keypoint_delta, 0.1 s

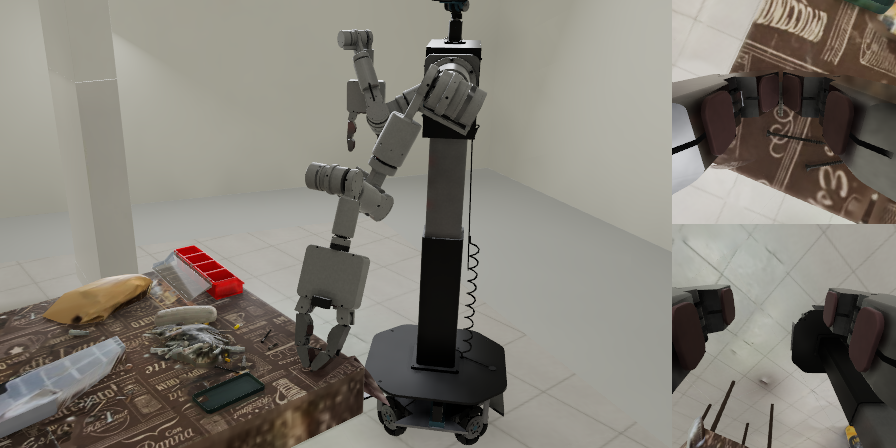R 121 661 2725, 0 100 -2, 98 0 -22, 101. L -55 853 1357, -21 90 -37, -86 0 50, 16. Base. Head 53 44. Camera 864, 0 34 94, 100 0 0

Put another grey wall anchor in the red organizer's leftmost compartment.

R500500500500500500500500500 L498492502504501498496501502 B500500500 E499500
